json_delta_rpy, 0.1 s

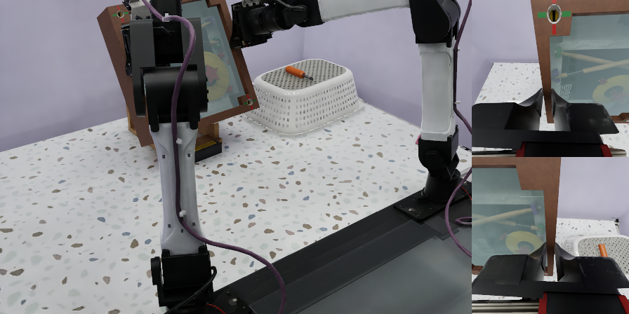R 507 -140 244, 94 5 -34, 6 -100 1, 18. L 490 138 244, 95 5 -31, 5 -100 -2, 18. Camera -515 570 654, 71 -49 -51, -57 -82 0

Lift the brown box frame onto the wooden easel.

{"right": {"position": {"x": -0.6, "y": -0.3, "z": -1.4}, "rotation": {"roll": 0.0, "pitch": 0.3, "yaw": 0.0}, "grip": 0.00}, "left": {"position": {"x": -0.3, "y": 0.2, "z": -1.1}, "rotation": {"roll": 0.0, "pitch": 0.3, "yaw": 0.0}, "grip": 0.00}}
